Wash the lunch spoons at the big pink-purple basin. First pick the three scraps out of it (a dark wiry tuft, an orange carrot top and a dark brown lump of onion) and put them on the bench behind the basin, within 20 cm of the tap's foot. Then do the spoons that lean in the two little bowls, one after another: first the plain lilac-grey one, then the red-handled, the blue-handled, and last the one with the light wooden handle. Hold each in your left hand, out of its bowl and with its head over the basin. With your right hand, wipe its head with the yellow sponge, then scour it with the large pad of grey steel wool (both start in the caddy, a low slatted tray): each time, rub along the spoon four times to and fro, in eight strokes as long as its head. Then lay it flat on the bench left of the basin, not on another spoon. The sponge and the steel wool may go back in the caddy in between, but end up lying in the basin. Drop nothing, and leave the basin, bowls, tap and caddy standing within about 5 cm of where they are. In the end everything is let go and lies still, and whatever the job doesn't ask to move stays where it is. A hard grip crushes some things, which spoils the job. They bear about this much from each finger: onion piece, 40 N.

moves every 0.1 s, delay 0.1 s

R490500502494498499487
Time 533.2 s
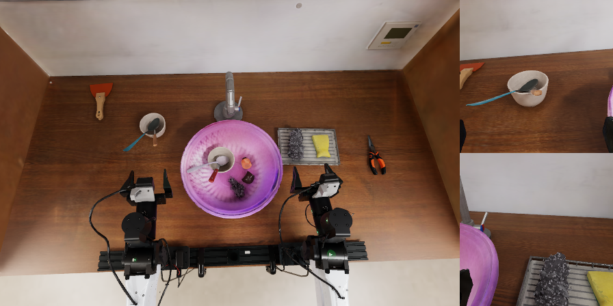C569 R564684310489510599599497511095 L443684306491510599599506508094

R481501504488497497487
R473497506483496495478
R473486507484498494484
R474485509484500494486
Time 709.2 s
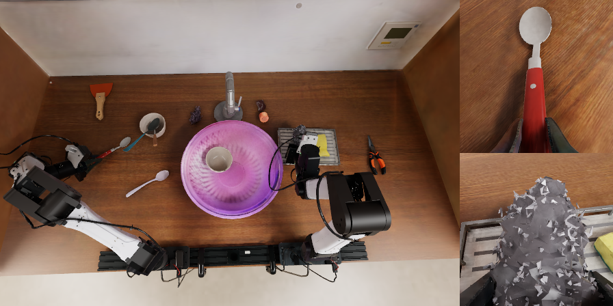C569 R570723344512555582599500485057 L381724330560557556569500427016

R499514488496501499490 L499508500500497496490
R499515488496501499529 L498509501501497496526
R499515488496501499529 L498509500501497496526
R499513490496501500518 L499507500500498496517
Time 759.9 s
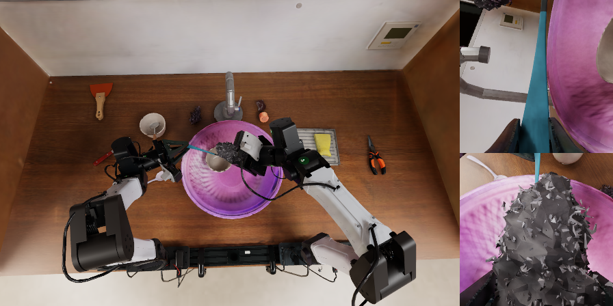C569 R507683317428565525529495596058 L470688327589511544502596472020

R469511509495501500490
R471511508495501500490
R479511504495501500490 L501500498
R498507496496501500490 L501500498
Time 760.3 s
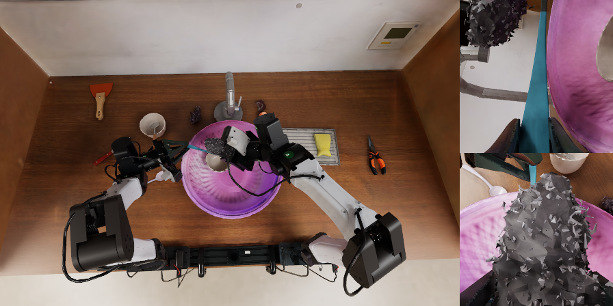C569 R499684320428565525530496595058 L470688327589511544502596472020

R512503491497501500490 L501500498
R526501485 L501500498
R537500479
R529504482
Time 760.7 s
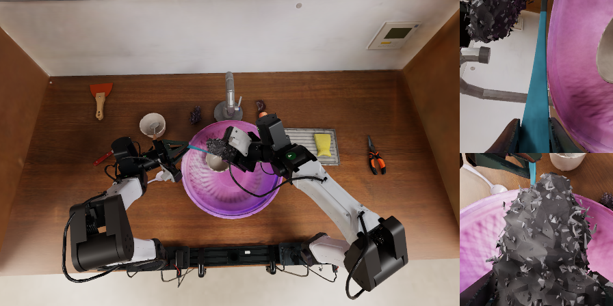C569 R506682318429566526532497595058 L470688327589511544502596472020

R526507482498497501490
R526510479497496501490
R522509480498496502490
R514508483499496502490
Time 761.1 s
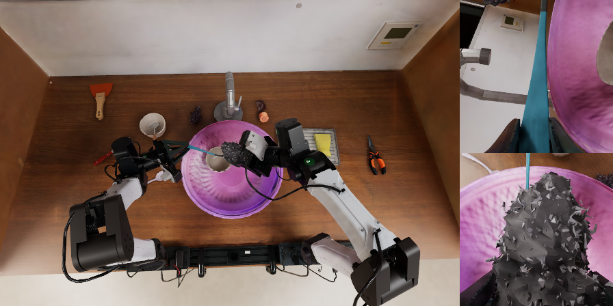C569 R515682315431566528534497594058 L470688327590511543502596471020

R495507490498495502490
R481505496497495502490
R468505502497496502490
R458505509497497502490
